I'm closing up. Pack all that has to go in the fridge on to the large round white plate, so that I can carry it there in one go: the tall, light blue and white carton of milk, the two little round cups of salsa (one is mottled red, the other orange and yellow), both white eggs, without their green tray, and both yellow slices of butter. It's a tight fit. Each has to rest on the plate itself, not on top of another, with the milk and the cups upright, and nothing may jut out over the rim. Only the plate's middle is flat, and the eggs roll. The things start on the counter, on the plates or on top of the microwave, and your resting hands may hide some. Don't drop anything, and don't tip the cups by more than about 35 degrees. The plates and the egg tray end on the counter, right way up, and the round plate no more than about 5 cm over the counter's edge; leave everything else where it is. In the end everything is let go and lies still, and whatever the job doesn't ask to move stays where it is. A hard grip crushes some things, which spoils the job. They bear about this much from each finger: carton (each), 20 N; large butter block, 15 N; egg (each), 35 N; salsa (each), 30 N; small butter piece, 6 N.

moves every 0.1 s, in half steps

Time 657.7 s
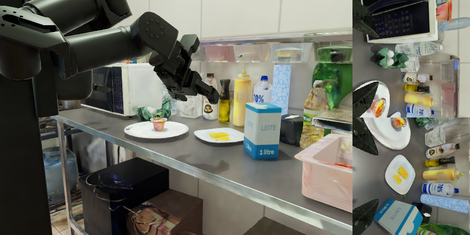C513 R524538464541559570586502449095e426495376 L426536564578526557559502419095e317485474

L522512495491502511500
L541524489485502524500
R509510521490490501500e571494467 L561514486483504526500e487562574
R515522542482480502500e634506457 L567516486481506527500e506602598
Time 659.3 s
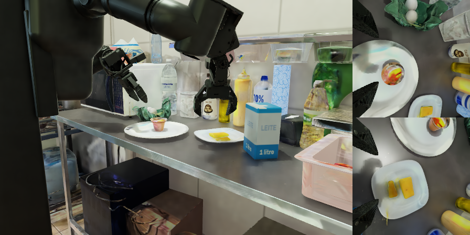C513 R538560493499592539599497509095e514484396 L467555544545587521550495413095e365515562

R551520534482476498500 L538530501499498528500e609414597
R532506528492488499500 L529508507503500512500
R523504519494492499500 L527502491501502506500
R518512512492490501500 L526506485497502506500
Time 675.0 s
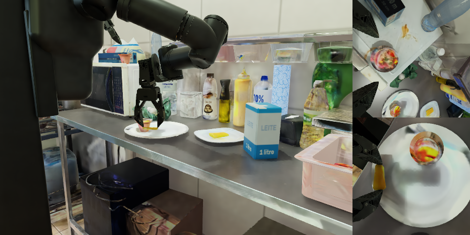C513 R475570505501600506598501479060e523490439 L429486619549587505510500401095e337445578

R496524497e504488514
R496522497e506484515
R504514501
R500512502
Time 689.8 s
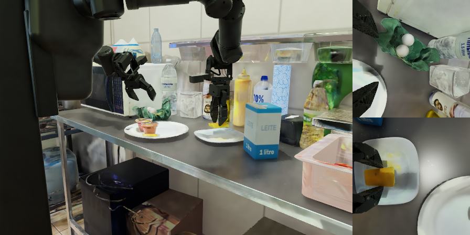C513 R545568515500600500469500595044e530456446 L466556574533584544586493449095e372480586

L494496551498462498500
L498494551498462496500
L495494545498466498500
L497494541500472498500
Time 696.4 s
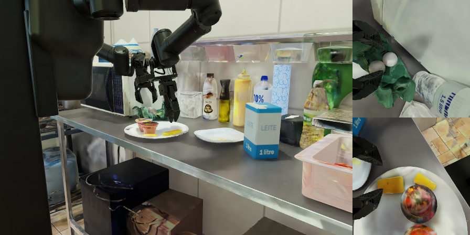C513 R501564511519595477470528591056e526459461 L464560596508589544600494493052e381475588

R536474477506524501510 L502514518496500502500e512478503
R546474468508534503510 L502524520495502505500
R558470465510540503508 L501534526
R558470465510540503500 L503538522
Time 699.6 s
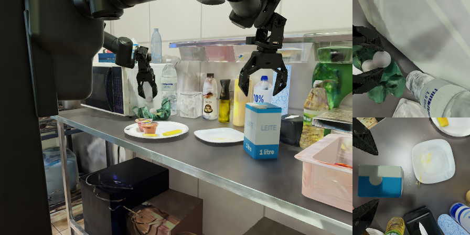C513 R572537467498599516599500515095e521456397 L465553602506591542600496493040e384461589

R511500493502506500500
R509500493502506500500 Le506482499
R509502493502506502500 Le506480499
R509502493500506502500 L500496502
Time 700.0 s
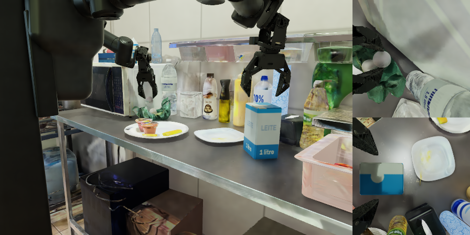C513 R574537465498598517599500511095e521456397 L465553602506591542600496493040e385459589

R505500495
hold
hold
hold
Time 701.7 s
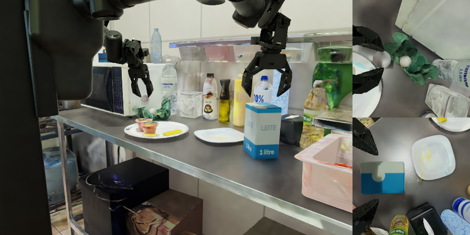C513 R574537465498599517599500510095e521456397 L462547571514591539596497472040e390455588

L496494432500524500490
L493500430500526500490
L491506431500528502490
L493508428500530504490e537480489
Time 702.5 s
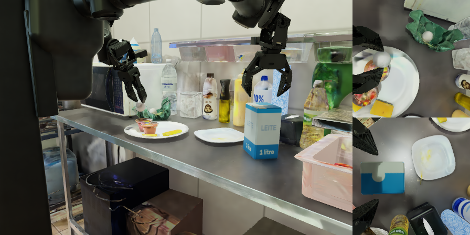C513 R574537465498599517599500510095e521456397 L461550542527592529575499434040e402451584

L492518433500536504490
L493518430500536502490
L489520431498536502490
L489520429499536504490
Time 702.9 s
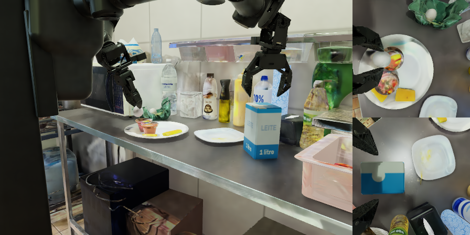C513 R574537465498599517599500510095e521456397 L460553528533592521556499417040e409451581

L491528443500528504490
L495536456500522502490
L493528479498510502490
L495528491498504502490e500532502
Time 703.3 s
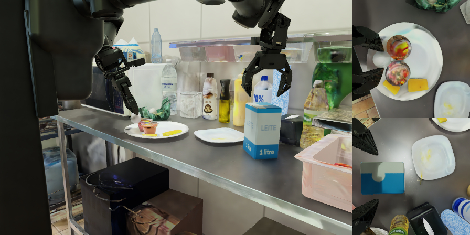C513 R574537465498599517599500510095e521456397 L459558521534592517544500410040e415454579

L499532492500504500490e500538502
L495526495
L494522497
L500522500
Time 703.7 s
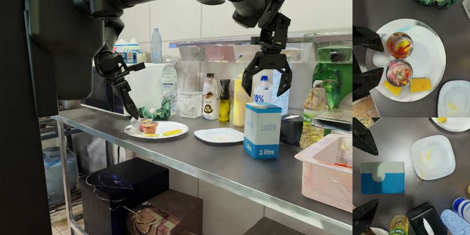C513 R574537465498598517599500510095e521456397 L459563520535592516543500410040e415459579

L498524498
L498520498e494526503
L498518498e490526503
L498518500
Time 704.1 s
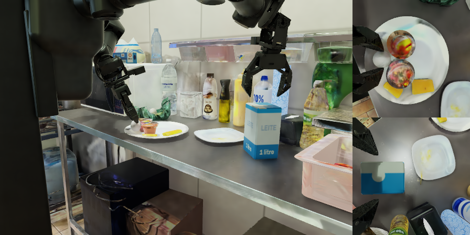C513 R574537465498598517599500510095e521456397 L459567520534592516543500410040e415462579

L500516500
L498516500
L498510498500500502514
L494508499500500502513
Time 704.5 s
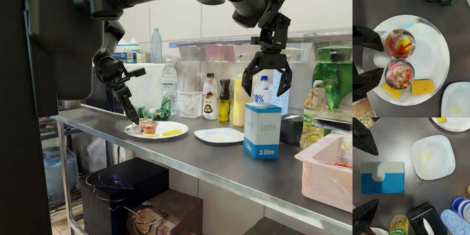C513 R574537465498598517599500510095e521456397 L459568520535592517543500410045e415464579

L496506499500500502510e490512503
Le491512505
hold
hold
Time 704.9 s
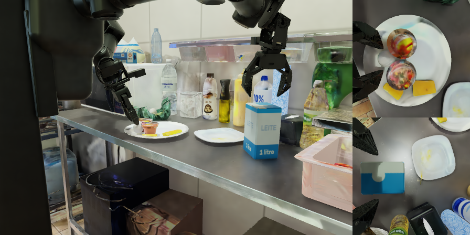C513 R574537465498598517599500510095e521456397 L459569520534593517543500410051e414465579

hold
R502520504 L498472500
R503538506 L500442502
R499552508 L507436527500496498509
R497558508 L512446551502492498509
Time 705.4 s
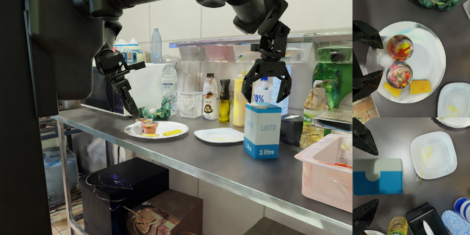C513 R575546467498598518600500510095e522457399 L458559525532593518546501411057e408458582

R497552506 L513468569502490498508
R497546504 L515482571502490498500
R498530502 L512492579504488500511
R498520500 L512492577504488500510e446490517
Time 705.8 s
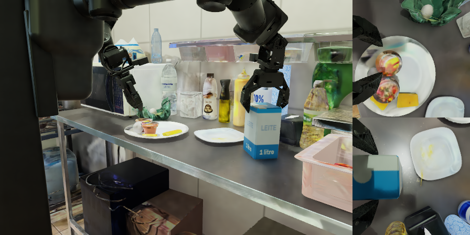C513 R575552468498598517600500510095e523459401 L460557537532593520551501414065e400452585

R500508500500500500490 L510494577504488500507e446494517
R498506500500500500490 L511492575502488498500
R500504502500500498483 L511492573502488498510
R500502500500500498487 L510492577504488500510
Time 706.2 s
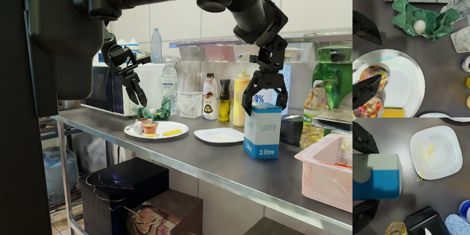C513 R575553468498598517600500509083e523459401 L462556551531592524558502418073e390451588

R498502500500500500492 L507492576504490500508
R500502500500500500494 L510492577504488500500e463500507
R500502500500500500494 L508494578502488500509e465506506
R500502500500500500494 L509494573502488500509
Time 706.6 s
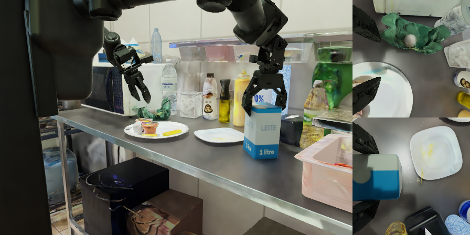C513 R575553468498598517600500509082e523459401 L463555566529592527564503423082e384450589

R500482500500500500504 L509492569502488500507
R500462500 L510492563502490500500
R505464505 L507494539502494500500
R509470509 L504494534502496500507e488506501
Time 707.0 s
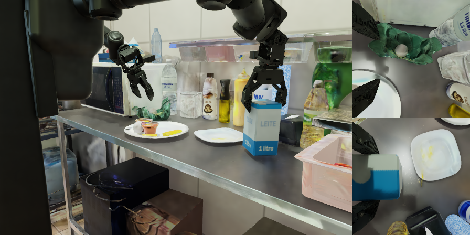C513 R574549467497599516600502509082e523458400 L465554576527592530568504427088e382449589

R505474507 L504496534502496500507e486508502
R507474507 L505496538502494500506
R509476507 L501498528500496500500
R507480507 L503498524500496500500
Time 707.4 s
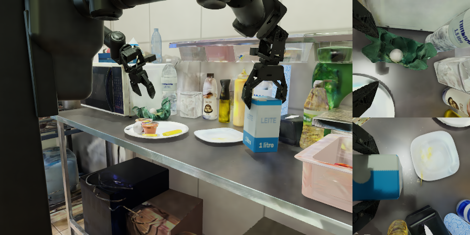C513 R574546467497599516600502509082e523457400 L465554582526591531570504429095e380450589

R505482505 L502496520
R507484507 L502496516
R507484507 L502496514500498500500
R507486507 L502496514
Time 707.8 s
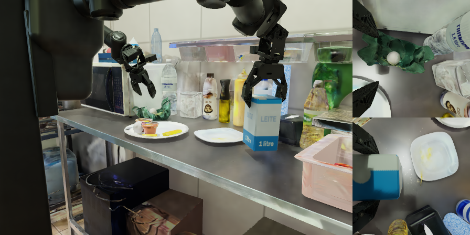C513 R574545467497599516600502509082e523457400 L466554585525591532571505430095e380449589

R507486507 L501496512502498500500
R505486505 L503496512
R505486505 L501498510
R507488505 L501498506
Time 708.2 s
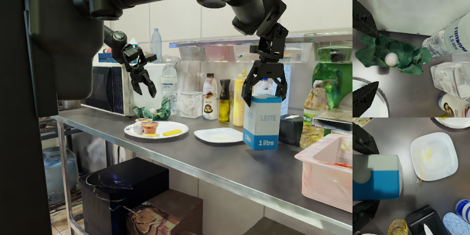C513 R574544467497599516600502509082e523457400 L466554586525591532572505430095e380449589

R507488507 L500498504
R507488507 L500498504
R507490507
R505494505
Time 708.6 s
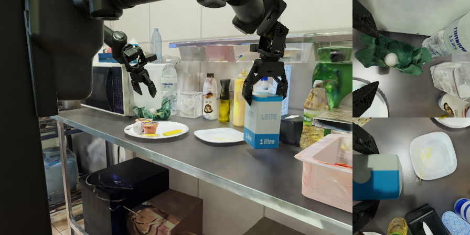C513 R574543467498599517600501509082e523457400 L466553587525591532572505430095e380449589

R502496502
R502496502
hold
hold
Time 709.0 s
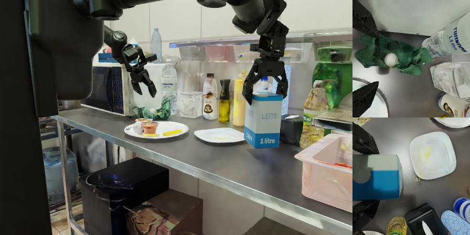C513 R575543468498598517600500509082e523457400 L466553587525591533572505430095e380449589

hold
R482498514500498500500
R461496531500496498500
R447494545502494498500
R445494547502492498500
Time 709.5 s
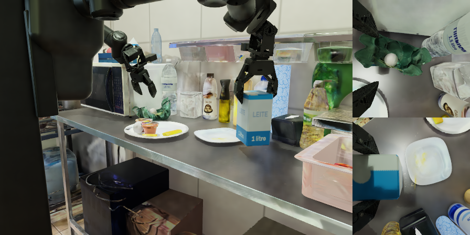C513 R567542473499598517599499511082e523457400 L466553587525591533572505430095e380449589

R445494547500494498500
R445494547500494498500
R446492549502492498500
R445492547502494500500
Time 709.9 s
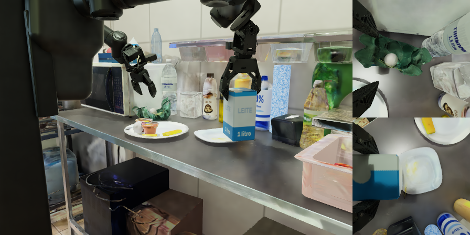C513 R556541482499598518599498515082e525456404 L466553587525591533572505430095e380449589

R445494545500494500500
R445496545500494498500
R445496545500494498500
R443496545500492498500
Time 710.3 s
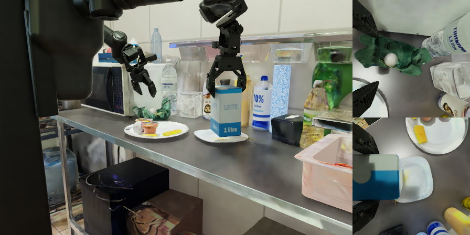C513 R546539491500598518598497518082e527456410 L466553587525591533572505430095e380449589

R443496547500492498500e513516541
R441496548500494500500e514518545
R441498548502494500500
R441498546500494500500
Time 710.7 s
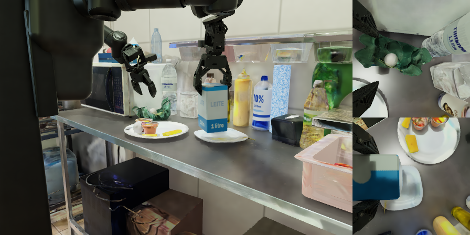C513 R535538499501598518598495521082e529459419 L466553587525591533572505430095e380449589

R445496545500494498500
R441498548500492500500
R441498548500494500500e507498556
R443498545500494500500e505490556
